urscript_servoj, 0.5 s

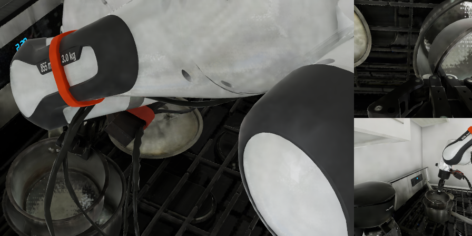R joints -7 13 -9 -118 11 142 -35, 613 -154 164, 21 5 -98, -22 98 0, 4. Camera 117 216 801, 46 -56 -68, -77 -63 0
servoj([-0.1215, 0.2212, -0.1554, -2.0566, 0.1931, 2.4708, -0.6161])
rq_move(243)

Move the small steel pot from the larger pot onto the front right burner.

servoj([-0.1212, 0.1213, -0.1643, -1.9873, 0.1401, 2.3026, -0.5665])
rq_move(254)
